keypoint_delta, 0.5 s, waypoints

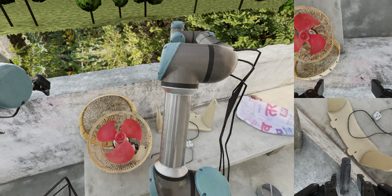R 177 526 899, 0 100 0, -49 1 -87, 42. L -412 337 411, -10 90 43, -97 0 -24, 88. Camera 937, 0 65 76, 100 0 0

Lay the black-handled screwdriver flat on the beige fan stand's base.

R501510501498500495502499503
